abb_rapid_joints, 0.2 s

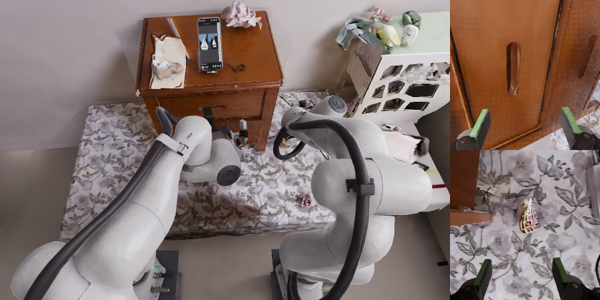R joints -12 3 7 -141 26 153 -38, 526 -332 156, 22 19 -96, 24 -96 -13, 80. L joints 11 -29 -49 -145 60 150 -13, 471 36 367, 85 21 -48, -46 -13 -88, 91. Camera -104 -31 1187, 48 1 -87, -1 -100 -1
T_ROB_R: MoveAbsJ [-11.7,2.5,7.4,-141.2,26.5,153.4,-38.4], vmax, fine, tool0;
T_ROB_R: g_MoveTo 79.6;
T_ROB_L: MoveAbsJ [10.7,-29.5,-49.4,-144.5,60.3,150.2,-12.8], vmax, fine, tool0;
T_ROB_L: g_MoveTo 90.8;

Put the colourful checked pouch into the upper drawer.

T_ROB_R: MoveAbsJ [-11.8,14.6,7.5,-131.5,24.9,151.5,-39.9], vmax, fine, tool0;
T_ROB_R: g_MoveTo 79.7;
T_ROB_L: MoveAbsJ [26.6,-24.6,-66.8,-142.1,76.6,150.3,-31.3], vmax, fine, tool0;
